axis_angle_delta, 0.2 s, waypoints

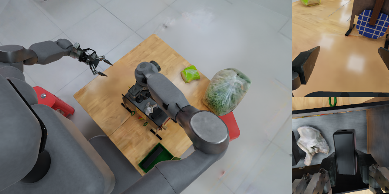R 416 117 182, 0 11 -99, -8 99 11, 33. L 403 412 123, 42 -82 -38, -88 -48 5, 87. Camera 171 -177 1111, 26 28 -93, 73 -68 0

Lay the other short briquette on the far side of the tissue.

right position: -0.4 -0.1 -3.7; rotation: -0.54 0.84 -0.07 0.6; gripper: 2.3
left position: 0.0 0.0 0.0; gripper: 8.8
